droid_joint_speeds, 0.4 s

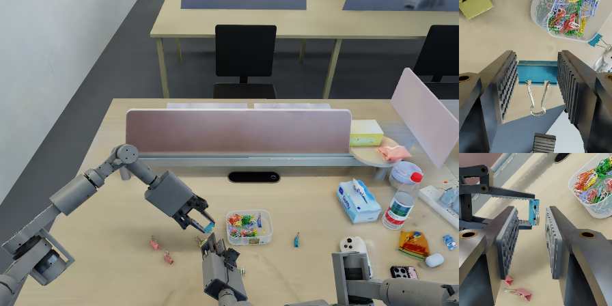R joints -46 111 21 -100 -35 104 120, 434 31 155, 93 13 -35, -15 -74 -65, 21. L joints 23 84 -59 -57 -84 79 -67, 522 64 121, -12 -66 -74, 42 -71 56, 31. Camera -91 15 918, 76 -2 -65, -2 -100 1

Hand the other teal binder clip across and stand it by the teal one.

[0.06, 0.01, -0.07, 0.04, 0.02, 0.05, 0.10, 0.72, 0.07, 0.00, -0.10, 0.00, -0.08, -0.03, -0.28, 0.67]
